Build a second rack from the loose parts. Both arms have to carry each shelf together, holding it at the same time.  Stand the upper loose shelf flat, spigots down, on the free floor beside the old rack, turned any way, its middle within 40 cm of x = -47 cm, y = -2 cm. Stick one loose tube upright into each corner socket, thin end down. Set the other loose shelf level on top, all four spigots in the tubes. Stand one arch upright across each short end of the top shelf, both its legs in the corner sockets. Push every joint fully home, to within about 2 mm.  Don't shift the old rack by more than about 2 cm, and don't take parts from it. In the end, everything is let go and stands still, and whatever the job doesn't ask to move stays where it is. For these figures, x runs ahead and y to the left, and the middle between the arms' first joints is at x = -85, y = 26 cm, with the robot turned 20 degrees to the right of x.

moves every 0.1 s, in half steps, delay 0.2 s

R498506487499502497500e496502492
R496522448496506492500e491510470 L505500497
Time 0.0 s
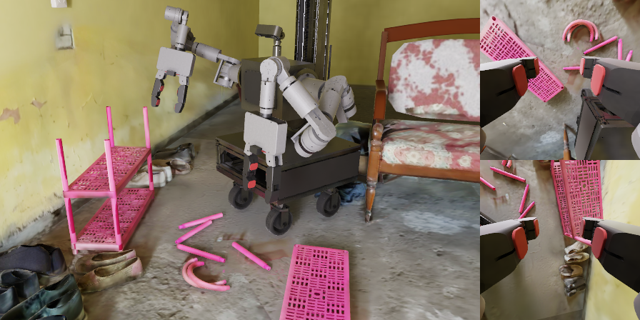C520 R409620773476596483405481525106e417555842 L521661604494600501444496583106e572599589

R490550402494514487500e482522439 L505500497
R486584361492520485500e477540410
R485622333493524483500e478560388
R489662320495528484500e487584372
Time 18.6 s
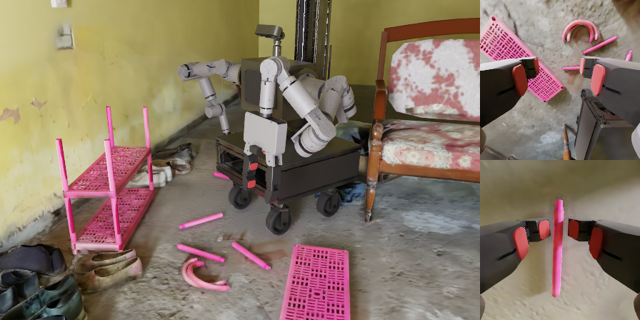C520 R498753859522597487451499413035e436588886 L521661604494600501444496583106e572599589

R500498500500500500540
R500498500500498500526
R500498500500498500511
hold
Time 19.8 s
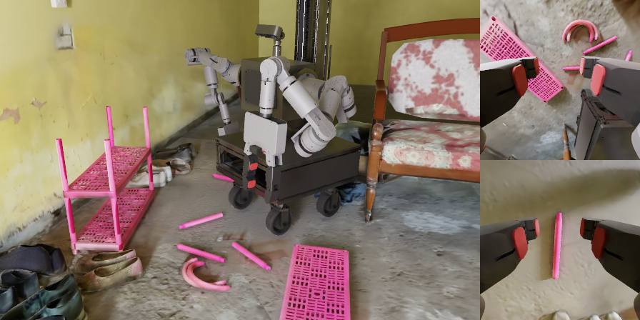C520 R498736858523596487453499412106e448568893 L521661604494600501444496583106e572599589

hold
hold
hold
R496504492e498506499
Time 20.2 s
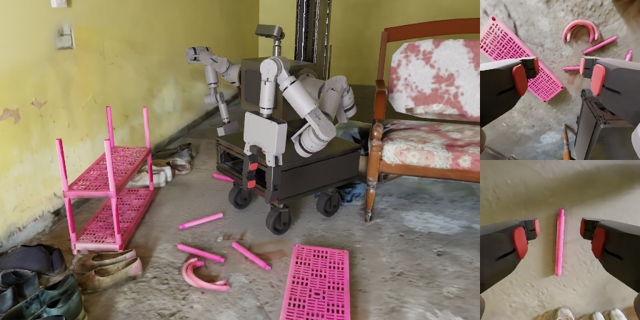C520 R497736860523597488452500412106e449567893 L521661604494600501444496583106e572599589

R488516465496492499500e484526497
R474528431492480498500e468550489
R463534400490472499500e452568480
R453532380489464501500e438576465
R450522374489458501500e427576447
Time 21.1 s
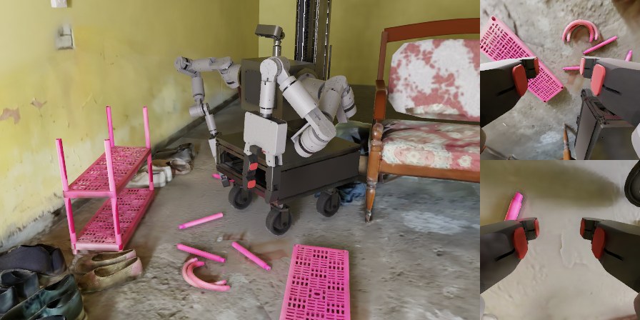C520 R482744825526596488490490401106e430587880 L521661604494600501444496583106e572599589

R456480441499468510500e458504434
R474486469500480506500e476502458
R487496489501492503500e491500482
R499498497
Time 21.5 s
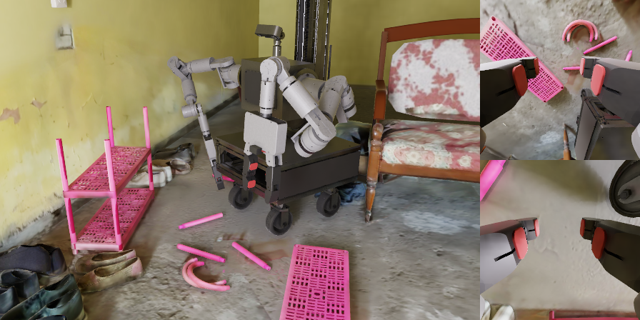C520 R471740809523597493517489402106e420591865 L521661604494600501444496583106e572599589

hold
hold
hold
R489504494499498502500e497502495
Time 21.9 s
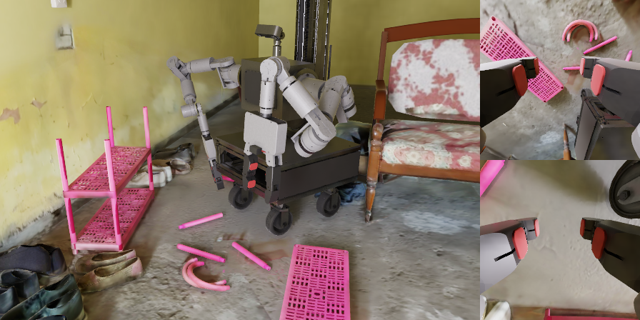C520 R471740809522597494520490402106e419591863 L521661604494600501444496583106e572599589

R462516481500492506500e490512478
R431528459502486513500e482526452
R405536431502480520500e476538425
R392538400500478521500e477546404
R394532369499476523500e482552387
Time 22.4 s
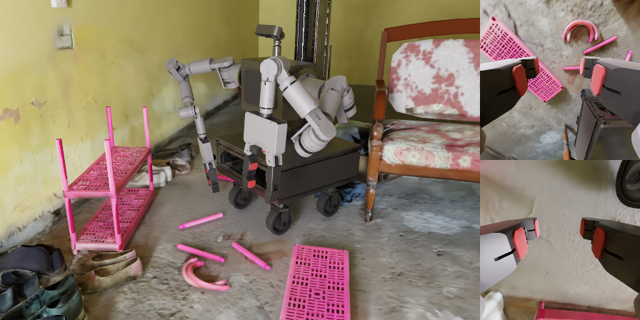C520 R461744803516599496527492404106e416595855 L521661604494600501444496583106e572599589

R410522342500478521500e492558371
R437512326498480518500e507560363
R470500322498484514500e522558362
R507492330499486508500e536554363
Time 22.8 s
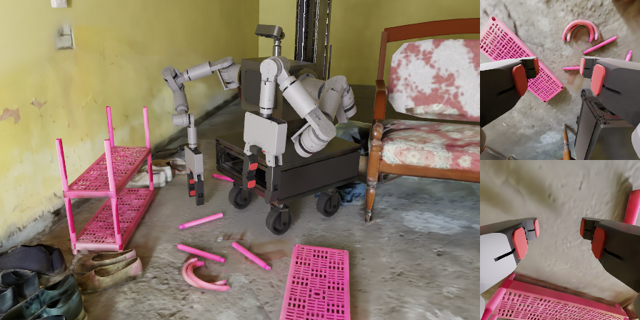C520 R439750775500600497542497409106e414606832 L521661604494600501444496583106e572599589

R538484346501490503500e549546369
R562478369503492497500e555538383
R574478396504494495500e558530399
R577480424504496493500e554522419
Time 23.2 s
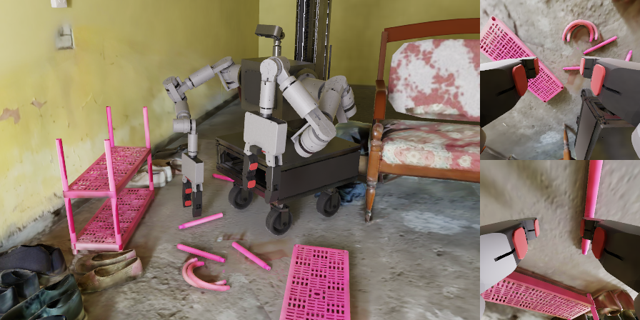C520 R441748741496600497550500413106e421616805 L521661604494600501444496583106e572599589

R565482450504498493500e542514442
R540488473e526508466
R516496490e511502487
R504500499
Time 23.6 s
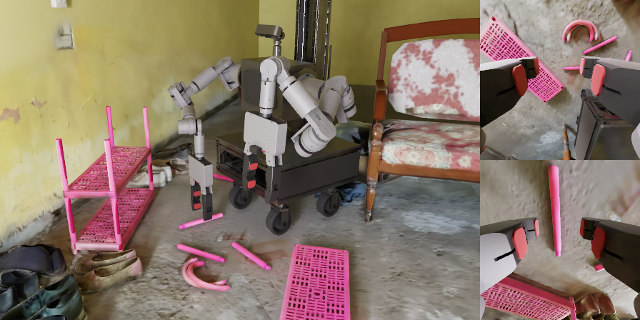C520 R455744726500600499552499415106e431620790 L521661604494600501444496583106e572599589

hold
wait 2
R492522506500498500500e502508507
R477564520500494500500e502524520
R470572526500492500500e503528524
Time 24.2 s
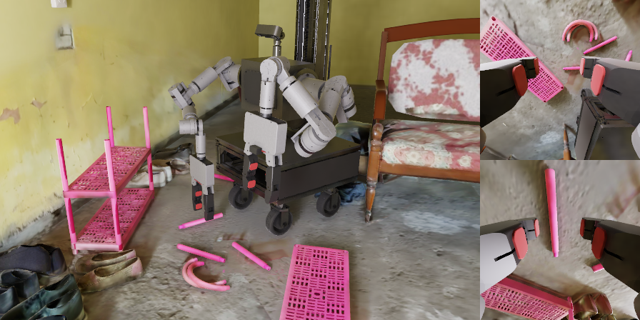C520 R456744725500600499552499415106e432621789 L521661604494600501444496583106e572599589

R484538518e502516513
R497508503
hold
hold
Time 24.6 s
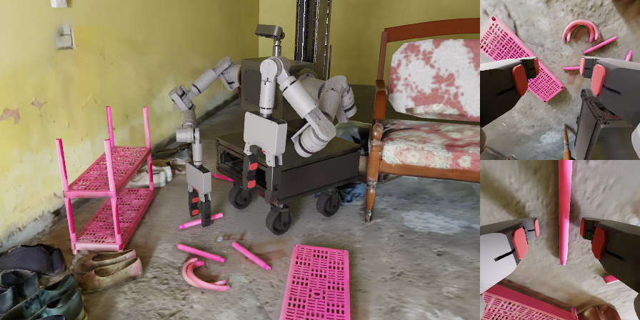C520 R451755731500600501555501417106e432625792 L521661604494600501444496583106e572599589

hold
R500502500
R500504500
R500506500
R500504500
R500504500
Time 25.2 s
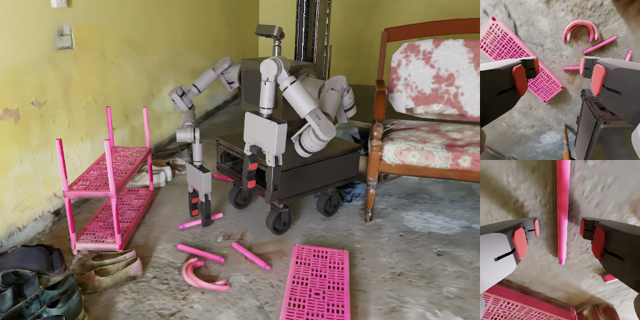C520 R451755730500600500555500417106e432625792 L521661604494600501444496583106e572599589

hold
R500504500
hold
R500504500
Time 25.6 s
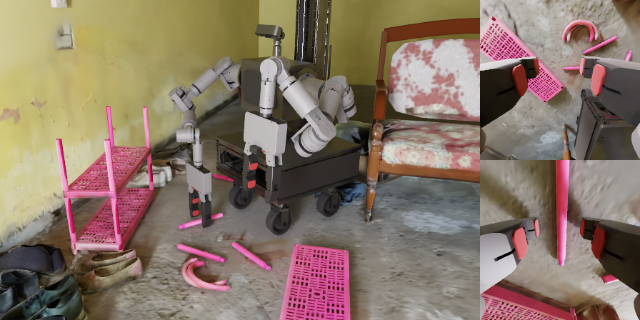C520 R451755730500600500555500417106e433625792 L521661604494600501444496583106e572599589

hold
R500504500
R500504500
R500504500
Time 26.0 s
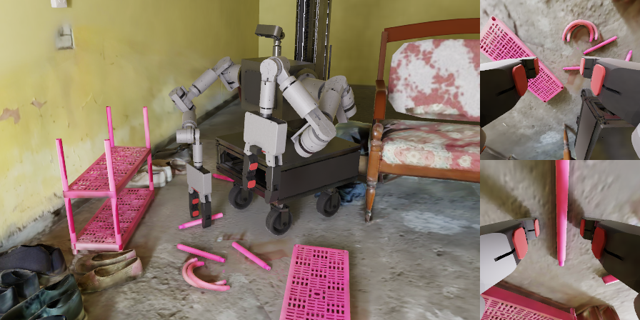C520 R451756729500600500555500417106e433625792 L521661604494600501444496583106e572599589

R500504500
R500500500
R500500500
hold
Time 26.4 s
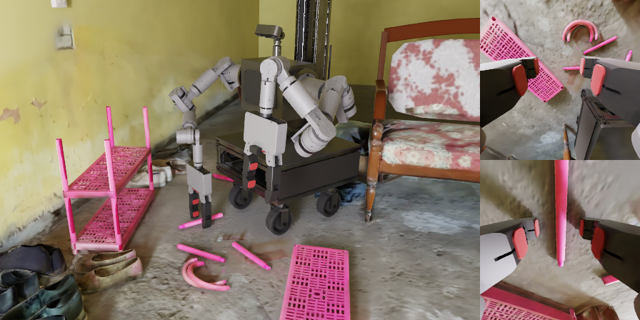C520 R452756729500600500555500417106e433626792 L521661604494600501444496583106e572599589

R499498502
R499496502
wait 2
R500500500500500500479
R500500500500500500479
R500502500500502500486
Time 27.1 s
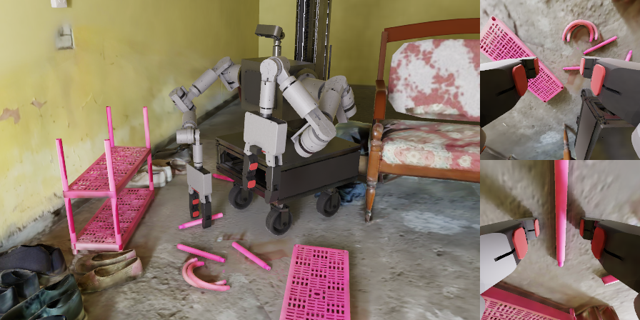C520 R452756729500600500555500417089e433626792 L521661604494600501444496583106e572599589

R500504500500500500474
R500506500500500500489
R500506500500500500476
R499506502500500500480
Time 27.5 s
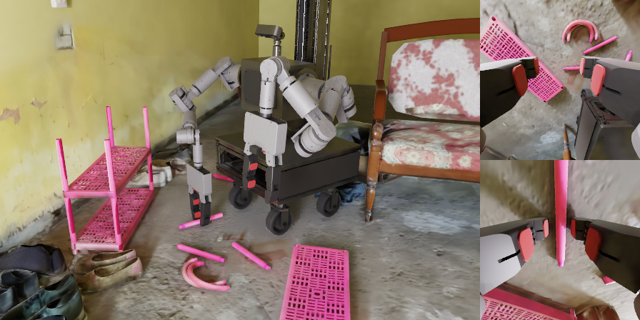C520 R452756729500600499555499416053e433626792 L521661604494600501444496583106e572599589

R500506500500500500491
R500506500500500500491
R498506499500500500495
R501504498500500500496
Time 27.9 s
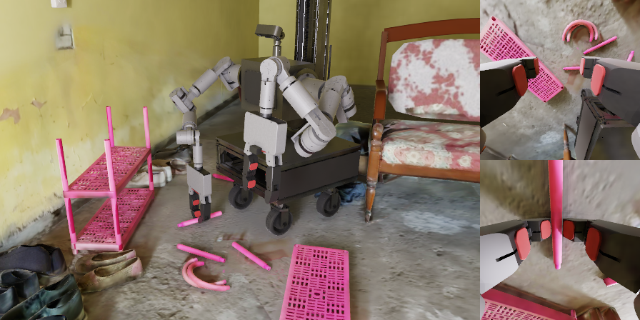C520 R451758730500600500555500416010e434626792 L521661604494600501444496583106e572599589

R500504500
R500482500
R500462500
R500426500
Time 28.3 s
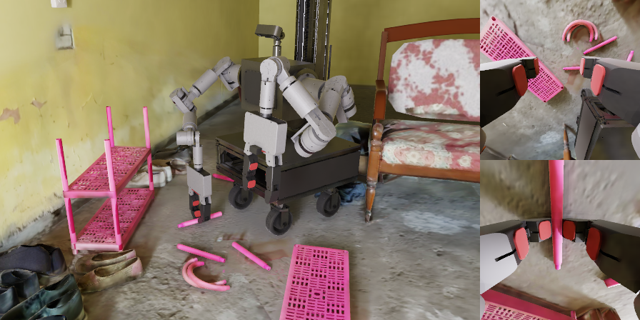C520 R451758730500600500555500416003e433626792 L521661604494600501444496583106e572599589

R500398500
R496434499
R497482501
hold
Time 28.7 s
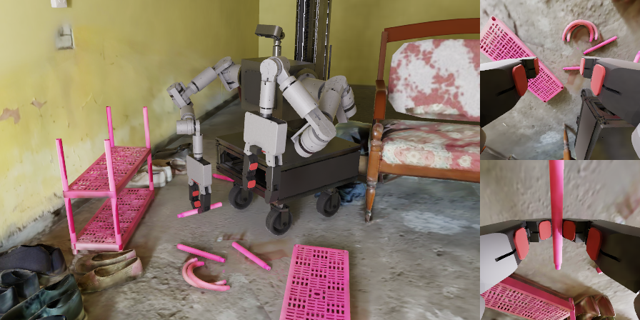C520 R452743729500600499555499417003e429620792 L521661604494600501444496583106e572599589

hold
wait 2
R491502520504498501498e497500503
R468508578514494509498e488498517
R437512654526490517498e477496539
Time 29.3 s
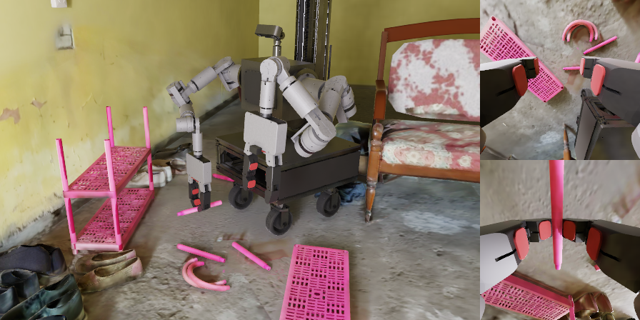C520 R451742730500600500555500417003e428619793 L521661604494600501444496583106e572599589

R410504723536486524498e466492558
R393486776545484529498e461486576
R384458809551482531498e461482586
R430466688532488519498e478488554
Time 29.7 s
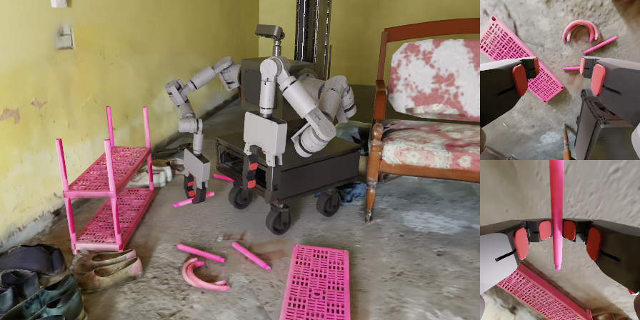C520 R438743766486597520560525424003e424618801 L521661604494600501444496583106e572599589

R432446688532488517498e479486556
R418406753543484522498e476478580
R442430683532490517498e484484556
R456422654529490514498e488484549
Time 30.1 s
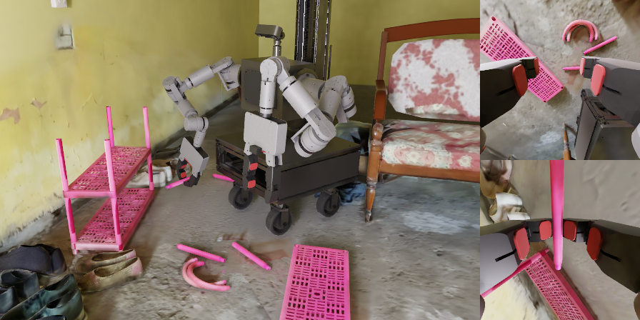C520 R420733814467584543562554442003e418615815 L521661604494600501444496583106e572599589

R449388688534486517498e487476565
R449370700538486519498e489474572
R469398641528490511498e495480555
R484440575515494505498e498486533
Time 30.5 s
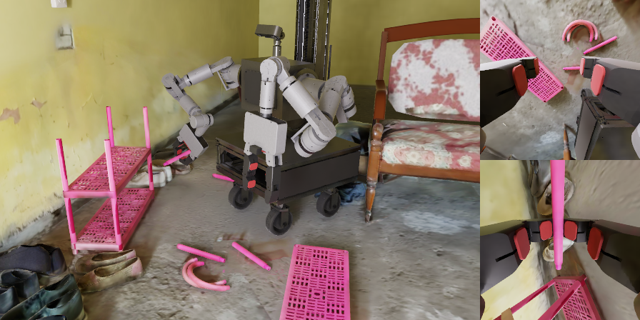C520 R409712855453565559558574464003e415611828 L521661604494600501444496583106e572599589

R495476530506498502498e500496513
R498496506
hold
hold
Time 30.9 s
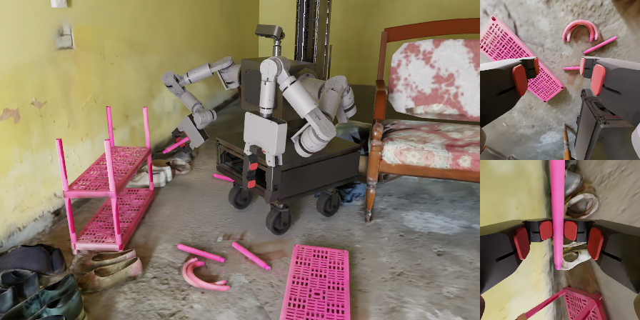C520 R406701869448558563556579474003e414608835 L521661604494600501444496583106e572599589

hold
R503502503502498501498e501506496
R511508516504494499498e506518494
R524518531509490497498e511532491
R534528545513484494498e517550487
R542536552514478490498e526562483
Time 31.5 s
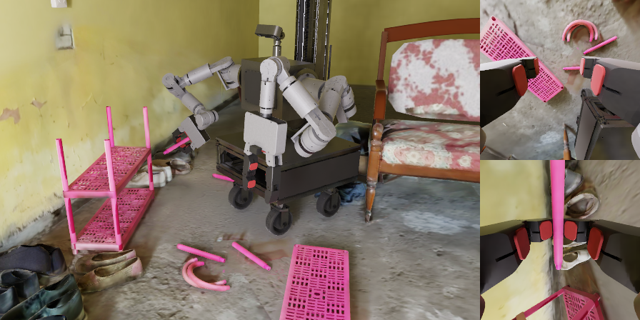C520 R407702871447557563557579477003e415611834 L521661604494600501444496583106e572599589

R552542555513472487498e535574482
R559548551509466484498e548586482
R569556546507462479498e562594484
R581564535502460475498e574596486
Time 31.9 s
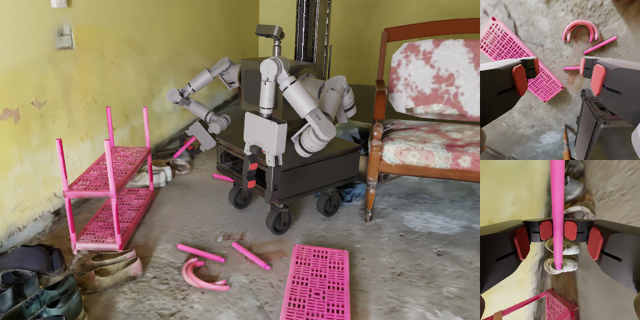C520 R417710882440555558565576495003e422625831 L521661604494600501444496583106e572599589

R599572524495460469498e588594489
R618578513489462463498e597588492
R639582501485466457498e607580495
R661580491480470451498e614572497
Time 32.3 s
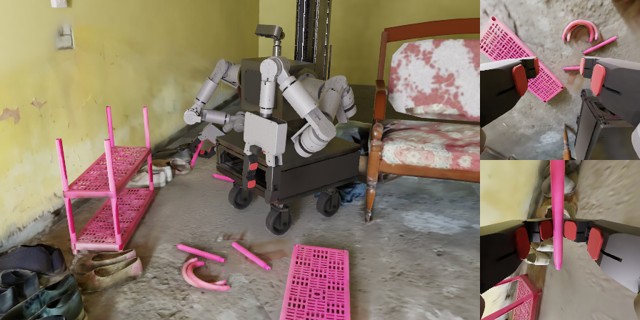C520 R435723889438567540577562514003e438644828 L521661604494600501444496583106e572599589

R679572487477476448498e620560501
R693558483477482448498e621548504
R698544480479488449498e616536504
R693528481480492451498e606524503
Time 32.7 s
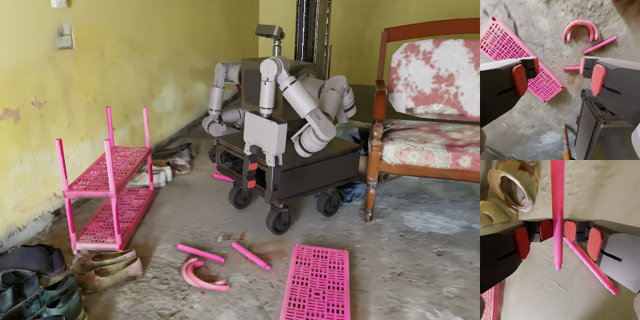C520 R468738887460590518590536524003e461658828 L521661604494600501444496583106e572599589

R674514481483496456498e596516504
R649502483486498464498e577508502
R610496485490500474498e556504502
R564496491495500484498e532502500
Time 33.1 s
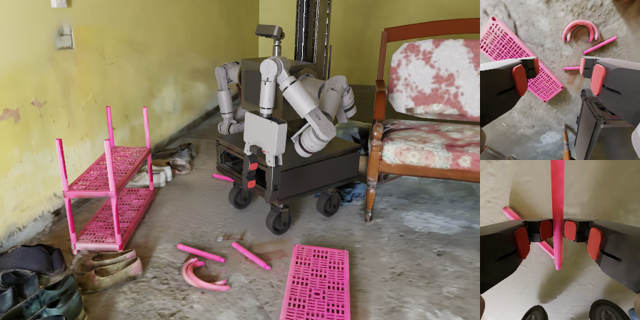C520 R506743884491600504596508525003e482663829 L521661604494600501444496583106e572599589

R526498498498500493498e511500499
R504500499
hold
hold
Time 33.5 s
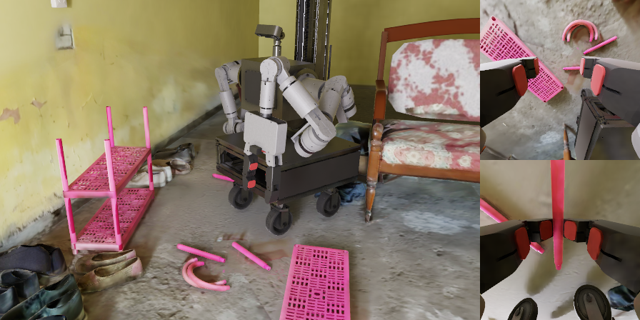C520 R518743882501600500597499525003e488663829 L521661604494600501444496583106e572599589

hold
R502524501e494500492
R502566501e484500478
R499576497e481500475
R497540497e490500486
R498508499
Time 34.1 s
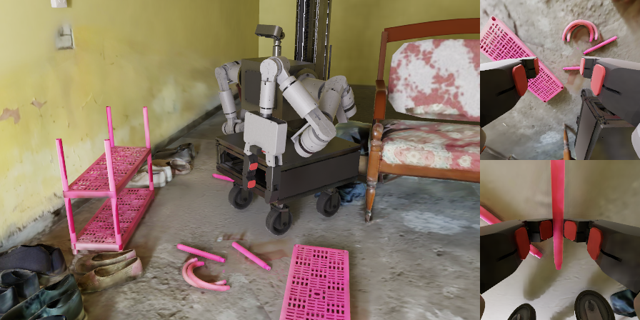C520 R518751883501600500597499525003e486663827 L521661604494600501444496583106e572599589

hold
hold
hold
R500500500500500500540
R500500500500500500540
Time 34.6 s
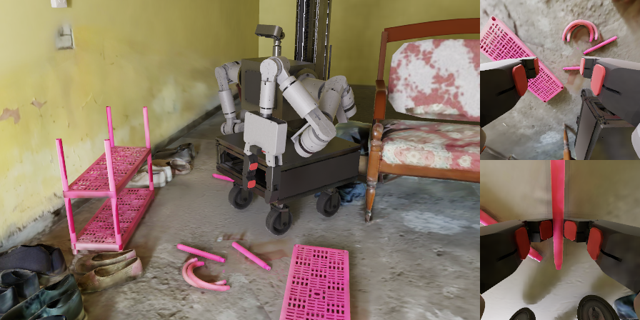C520 R517754882500600499597500525003e485663825 L521661604494600501444496583106e572599589

R500498500500500500540
R500498500500500500540
R500498500500500500540e484500510
R500498500500500500527e482498511
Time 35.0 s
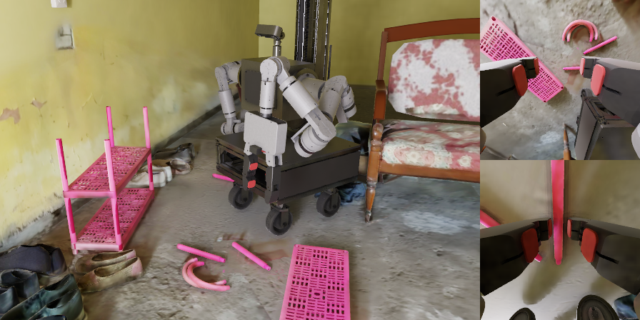C520 R517754882501600500597499525069e485663826 L521661604494600501444496583106e572599589

R500498500500500500511
hold
R500468500
R498436499
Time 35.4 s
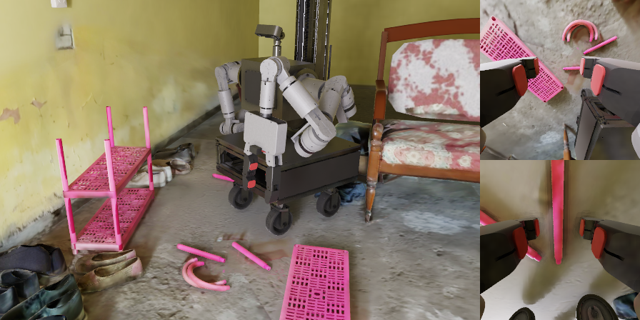C520 R518754882501600500597499525106e484663827 L521661604494600501444496583106e572599589

R502420501
R502418501
R500452500e510498528
R499486502e496498511
